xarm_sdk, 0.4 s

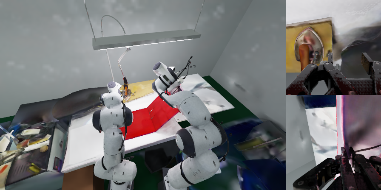R 614 -232 1247, 22 -65 -73, -19 70 -68, 9. L 713 391 970, 42 14 -90, -30 95 0, 56. Camera -110 62 1908, 67 2 -74, 4 -100 2
right.set_servo_cartesian([613.6, -231.6, 1247.4, -136.8, 1.6, -163.1])
right.set_gripper_position(89)
left.set_servo_cartesian([713.1, 390.8, 970.2, 179.7, 25.9, -162.6])
left.set_gripper_position(537)

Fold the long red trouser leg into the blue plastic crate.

right.set_servo_cartesian([612.7, -231.3, 1390.8, -120.0, 1.6, -163.6])
right.set_gripper_position(0)
left.set_servo_cartesian([713.1, 390.8, 970.2, 179.6, 25.8, -162.6])
left.set_gripper_position(534)
